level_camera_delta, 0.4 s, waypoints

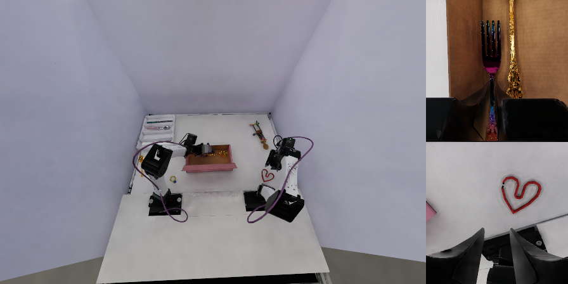R 365 811 343, 3 95 31, 90 11 -43, 36. L -60 928 508, 70 66 27, 6 32 -95, 5. Camera 957, 1 84 54, 100 -1 0

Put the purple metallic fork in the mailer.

R526510491493516492501 L498504499499499501495
